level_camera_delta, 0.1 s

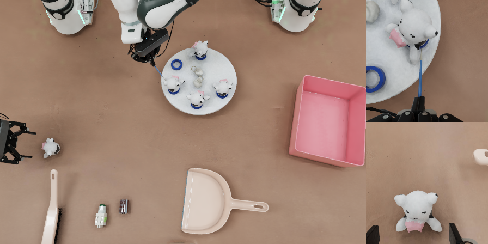R -579 948 250, 51 85 7, -7 12 -99, 84. L -141 895 564, 16 97 -19, -77 0 -64, 3. Camera 1047, -2 94 34, 100 2 0

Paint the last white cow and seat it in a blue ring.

R500500500500500500501 L501498502500500500497
